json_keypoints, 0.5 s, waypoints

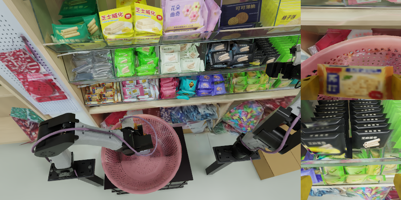R 272 -571 302, 84 -1 -55, -1 -100 -1, 94. L 163 117 51, 79 6 -61, 7 -100 0, 79. Camera -193 26 846, 54 -3 -84, -9 -100 -2
{"right": {"points": [171.9, -570.7, 368.0, 273.0, -514.2, 302.7, 271.5, -628.6, 301.5]}, "left": {"points": [68.9, 110.3, 125.1, 167.0, 68.2, 51.2, 159.9, 166.6, 51.6]}}

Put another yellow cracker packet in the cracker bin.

{"right": {"points": [171.9, -570.7, 368.1, 273.0, -514.1, 302.8, 271.5, -628.5, 301.7]}, "left": {"points": [146.3, 240.5, 187.3, 257.3, 181.3, 157.9, 265.6, 276.4, 153.2]}}
